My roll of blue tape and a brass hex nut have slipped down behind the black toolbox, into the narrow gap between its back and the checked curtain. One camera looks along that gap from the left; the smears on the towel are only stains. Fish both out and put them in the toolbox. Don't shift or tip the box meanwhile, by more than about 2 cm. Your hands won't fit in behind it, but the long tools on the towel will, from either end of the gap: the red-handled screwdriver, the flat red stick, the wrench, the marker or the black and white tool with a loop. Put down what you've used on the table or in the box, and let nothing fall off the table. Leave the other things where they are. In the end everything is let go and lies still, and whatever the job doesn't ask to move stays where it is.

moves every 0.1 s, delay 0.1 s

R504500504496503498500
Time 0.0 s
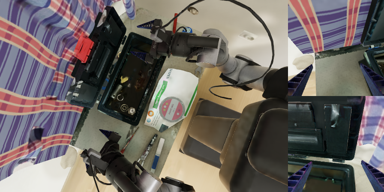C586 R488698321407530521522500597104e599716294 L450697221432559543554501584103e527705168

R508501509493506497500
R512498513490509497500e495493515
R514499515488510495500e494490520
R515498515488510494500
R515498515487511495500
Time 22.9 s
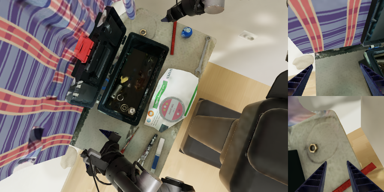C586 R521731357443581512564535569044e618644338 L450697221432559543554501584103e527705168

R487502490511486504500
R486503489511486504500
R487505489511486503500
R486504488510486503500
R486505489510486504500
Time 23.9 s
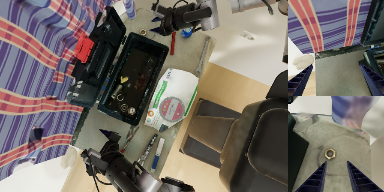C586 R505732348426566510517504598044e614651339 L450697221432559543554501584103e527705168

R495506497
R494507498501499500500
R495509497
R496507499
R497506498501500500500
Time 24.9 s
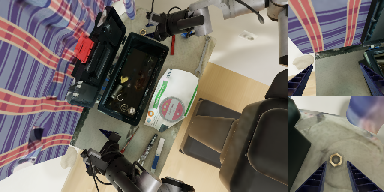C586 R500738345424564508511500599044e610659339 L450697221432559543554501584103e527705168

hold
hold
R498504500
R496507500
R497506500
R498505501
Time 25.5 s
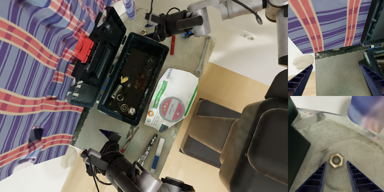C586 R499740345424564508511501599044e609660339 L450697221432559543554501584103e527705168

R497505500
R497506500
R497506500
R497506501
R497506500
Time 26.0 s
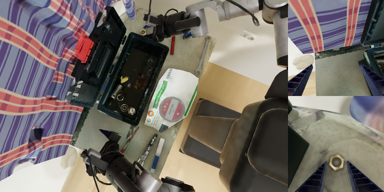C586 R497743345424564508511500599044e607662338 L450697221432559543554501584103e527705168

R499504500500500500460
R500501500500500500460
R501501501500500500470
R501501501500500500470
R501501501500500499470
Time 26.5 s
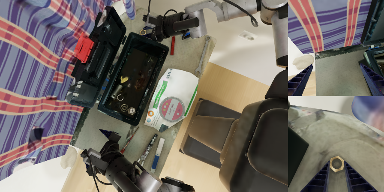C586 R496743345424564508511500599031e606663338 L450697221432559543554501584103e527705168

hold
hold
hold
hold
R510489505
R518478508
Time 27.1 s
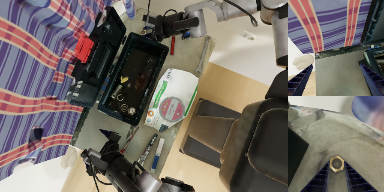C586 R497743346424565508511501599031e607661338 L450697221432559543554501584103e527705168

R518461505499501497490
R517452498498502494490
R508445492497504490490
R501446485495505487490
R493444478495504487490
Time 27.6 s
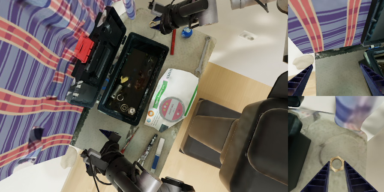C586 R507724347436576510518502598031e611646338 L450697221432559543554501584103e527705168

R493449476495505486490
R489465469495504489490
R487479467496504492490
R489488465497503492490e465506492
R488492464497502493490e466507490
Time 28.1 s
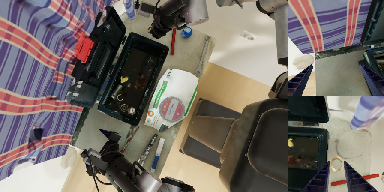C586 R505707333456589509529505596031e597643336 L450697221432559543554501584103e527705168

R487495463497502494490
R488497464498502494490
R492498478499501497490
R492502478498501497490
R491506472498502495490
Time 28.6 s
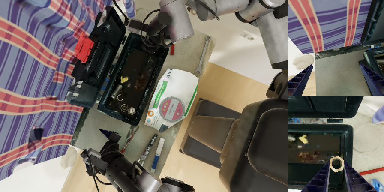C586 R500706318466594507533505594031e582645330 L450697221432559543554501584103e527705168

R489507463498501494490
R492517474498501496490
R493528483499501498490
R495534489499501498490
R496535490
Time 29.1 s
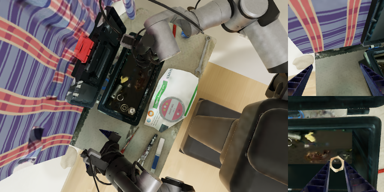C586 R496715306473596505537505593031e572649324 L450697221432559543554501584103e527705168

R497534495e496523497
R499531496e497522497
R499517495
R498513497
R497515497
